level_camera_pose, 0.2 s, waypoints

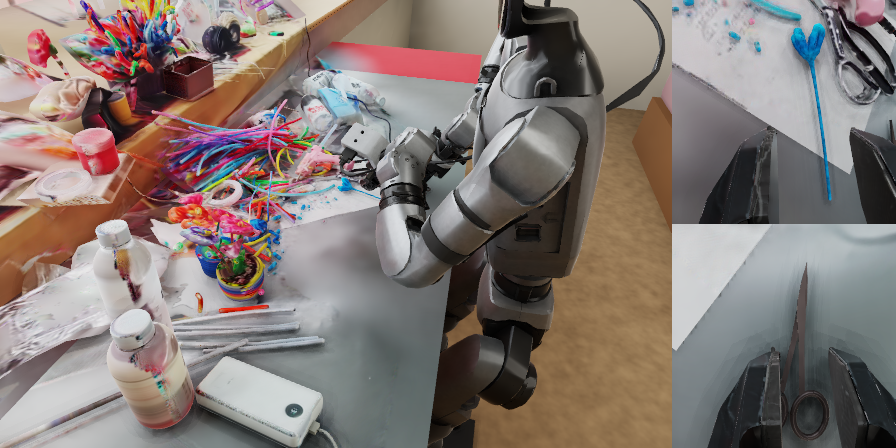R 171 544 822, -42 87 27, 48 -4 88, 21. L 63 464 718, -31 70 65, 57 -41 71, 31. Camera 557, 0 63 78, 100 0 0
R543636455458587527548496588021 L516616429469570565557459571031

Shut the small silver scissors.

R542634455457587525547498588022 L516616429469570565557459571032
